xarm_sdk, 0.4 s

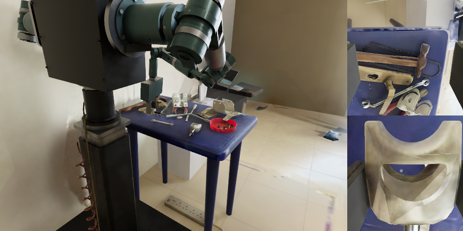R 342 65 74, -3 9 -100, 97 23 -1, 47. L 461 405 360, 29 2 -96, 96 4 29, 49. Camera -451 -650 488, 75 54 -39, 58 -81 0
right.set_servo_cartesian([342.2, 65.2, 74.2, -179.3, -5.4, 103.4])
right.set_gripper_position(497)
left.set_servo_cartesian([461.1, 404.7, 360.3, 163.0, -0.6, 92.7])
left.set_gripper_position(519)

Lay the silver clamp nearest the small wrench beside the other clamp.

right.set_servo_cartesian([362.1, 11.8, 72.9, -178.4, -4.6, 81.9])
right.set_gripper_position(26)
left.set_gripper_position(516)
